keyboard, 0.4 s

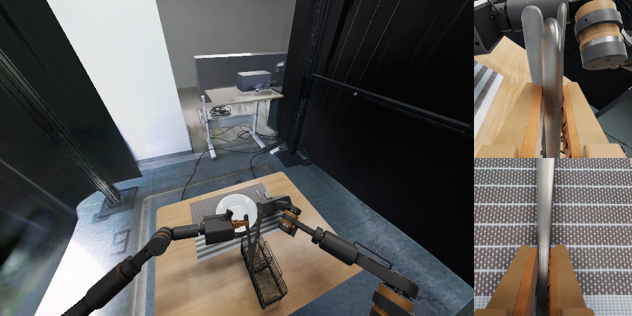R 150 720 492, -22 74 63, 94 -1 33, 5. L 26 555 288, 96 14 23, 26 -63 -73, 7. Base. Camera 741, 0 64 77, 100 0 0

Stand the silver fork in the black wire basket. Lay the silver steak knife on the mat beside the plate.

R> r7 s3 x5 L> r3 w3 x7
